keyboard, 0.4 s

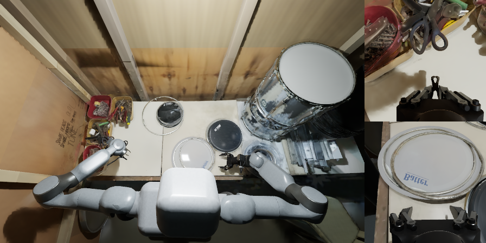R 256 1347 197, -61 79 9, 15 0 99, 79. L -446 1293 285, -28 94 21, 58 -1 82, 17. Camera 1381, -1 94 35, 100 1 0

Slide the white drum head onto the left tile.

R> a3 f6 w3 x9 L> x17
